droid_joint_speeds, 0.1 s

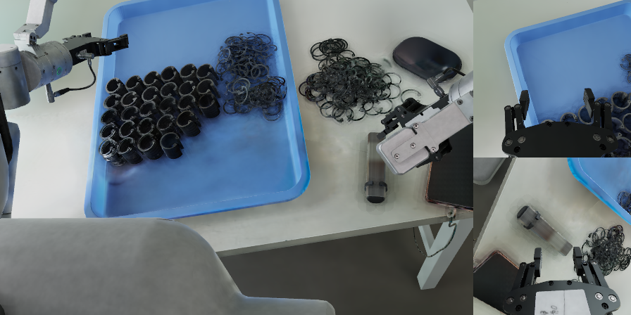R joints 10 71 -16 -104 -2 -29 71, 359 -281 101, 13 48 -87, 69 59 43, 40. L joints -15 14 6 -103 -19 60 1, 574 216 131, 82 -13 -55, -14 -99 2, 70. Camera -16 -192 703, 50 20 -84, 9 -98 -18

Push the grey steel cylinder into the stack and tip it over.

[0.54, 0.04, -0.57, -0.09, -0.21, -0.41, 0.10, 0.43, 0.00, 0.00, 0.00, 0.00, 0.00, 0.00, 0.00, 0.00]
